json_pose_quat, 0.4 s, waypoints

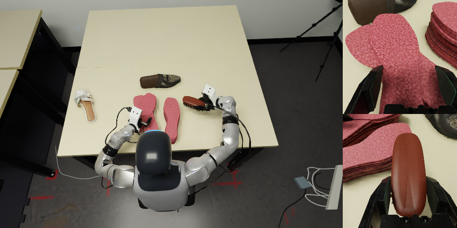R 367 -194 148, 38 72 -58, 88 -47 -1, 43. L 343 85 90, 77 -42 -47, -49 -87 -2, 69. Camera -139 -43 1031, 46 -1 -89, -5 -100 -1
{"right": {"position": [0.367, -0.194, 0.148], "rotation": [0.239, -0.764, -0.454, -0.391], "gripper": 0.043}, "left": {"position": [0.343, 0.085, 0.090], "rotation": [0.121, 0.828, -0.224, 0.499], "gripper": 0.069}}

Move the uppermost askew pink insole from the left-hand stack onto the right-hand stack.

{"right": {"gripper": 0.000}, "left": {"position": [0.348, 0.096, 0.072], "rotation": [0.114, 0.828, -0.219, 0.503], "gripper": 0.070}}
